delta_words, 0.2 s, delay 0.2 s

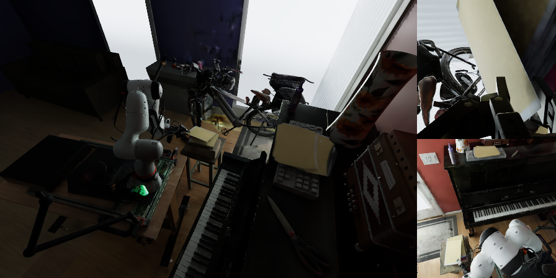R -174 1050 1150, 90 38 20, -37 93 -8, 27. Camera 1102, 0 70 71, 100 0 0

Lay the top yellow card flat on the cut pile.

R right 20 up 45 away 2 tipaway 2 cw 1 tipright 10 close 27
